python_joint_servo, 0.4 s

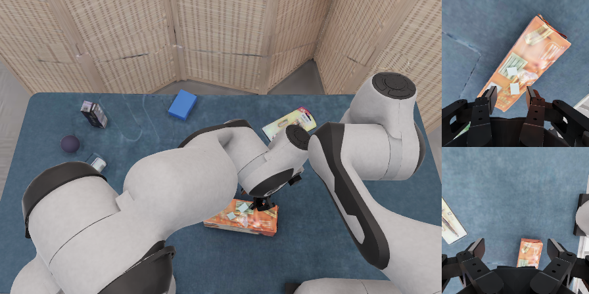R joints 0 -40 1 -154 -1 112 44, 324 -245 309, -3 -2 -100, -100 -4 3, 85. L joints 12 0 -60 -141 5 126 -36, 278 -44 147, -13 24 -96, -87 -50 0, 40. Camera -4 36 1081, 43 1 -90, 5 -100 1
right.servo_j([0.008, -0.697, 0.017, -2.681, -0.011, 1.949, 0.766])
right.gripper.move(0.085)
left.servo_j([0.212, 0.007, -1.050, -2.468, 0.083, 2.203, -0.633])
left.gripper.move(0.040)

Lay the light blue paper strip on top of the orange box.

left.servo_j([0.214, -0.048, -1.048, -2.490, 0.025, 2.204, -0.569])
